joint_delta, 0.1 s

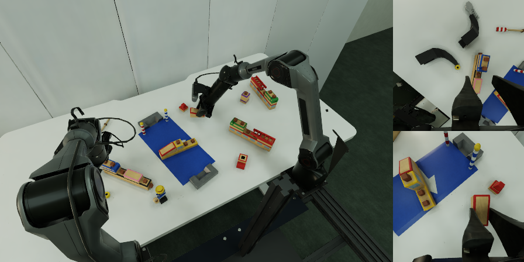R joints 11 122 -77 38 33 -81, 442 -145 63, 26 42 -87, 87 -48 3, 31. L joints -9 88 -52 10 46 -64, 308 289 155, 23 9 -97, 74 -66 11, 50. Camera -179 207 804, 55 -30 -78, -48 -88 0

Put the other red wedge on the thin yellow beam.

R568464553522558374469 L500500500500500500501
